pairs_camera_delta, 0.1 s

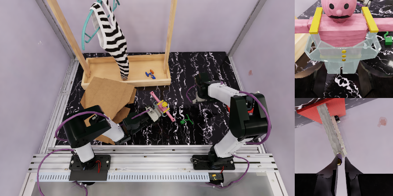R 436 -8 848, 75 12 65, -2 -98 20, 14. L 58 64 839, 78 -49 38, 58 81 -14, 54. Camera 853, -2 -51 -86

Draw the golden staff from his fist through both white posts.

R: position x=+6 y=-2 z=+3 rotation rx=+0.7 ry=-0.3 rz=+0.1 grip=-14 | L: position x=+0 y=+0 z=+0 grip=-40
